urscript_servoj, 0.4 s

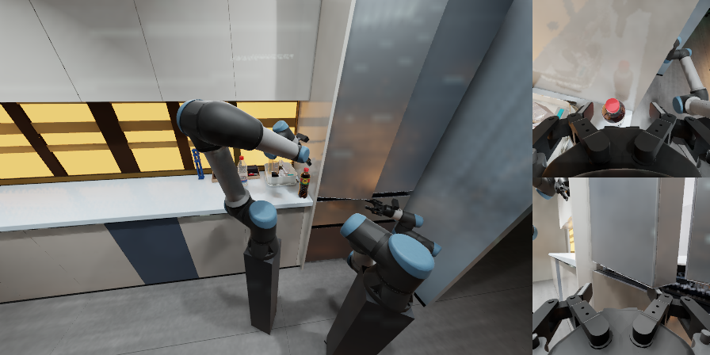R joints -218 62 -71 -161 29 -9, 599 -269 -18, 16 98 9, 99 -16 0, 85. L joints -198 -106 132 -152 -109 23, 451 157 285, 43 -48 -76, -74 -67 1, 85. Camera -460 52 666, 81 32 -49, 37 -93 0
servoj([-3.8021, 1.0835, -1.2461, -2.8020, 0.5046, -0.1538]) # right
rq_move(0) # right
servoj([-3.4638, -1.8462, 2.2954, -2.6569, -1.8997, 0.3991]) # left
rq_move(1) # left

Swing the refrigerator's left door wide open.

servoj([-3.8238, 1.1141, -1.2914, -2.7932, 0.5302, -0.1458]) # right
rq_move(1) # right
